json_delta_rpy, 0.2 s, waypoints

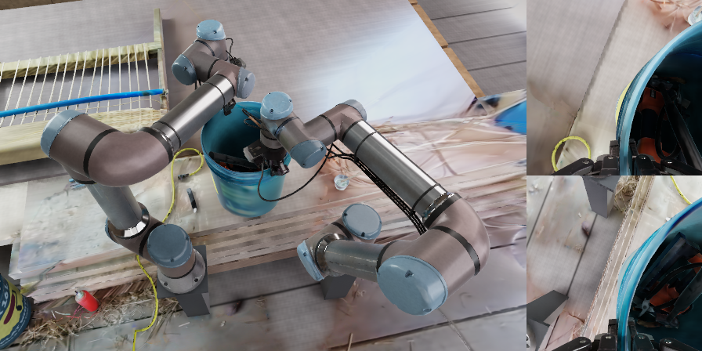R 188 -41 351, 7 0 -100, 91 42 6, 12. L 449 80 353, -7 -6 -100, -91 -41 8, 12. Camera -491 78 1363, 55 -7 -83, -13 -99 0

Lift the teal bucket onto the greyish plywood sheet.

{"right": {"position": {"x": 22.4, "y": -3.8, "z": 2.3}, "rotation": {"roll": 0.4, "pitch": 0.0, "yaw": 2.0}, "grip": 0.00}, "left": {"position": {"x": 17.5, "y": 5.1, "z": 3.1}, "rotation": {"roll": -0.4, "pitch": -0.4, "yaw": 2.1}, "grip": 0.00}}
